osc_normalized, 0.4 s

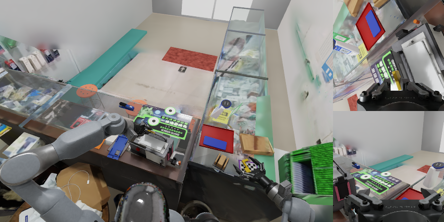R 295 -464 308, 89 37 -26, 37 -93 -2, 102. L 517 -1 295, 39 -54 -74, -43 61 -67, 20. Camera -105 -49 1154, 67 -5 -74, -6 -100 1

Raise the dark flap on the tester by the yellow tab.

[0.000, 0.000, 0.000, 0.000, 0.000, 0.000, -1.00, 0.262, -0.140, 0.033, 0.145, 0.105, -0.001, 0.30]
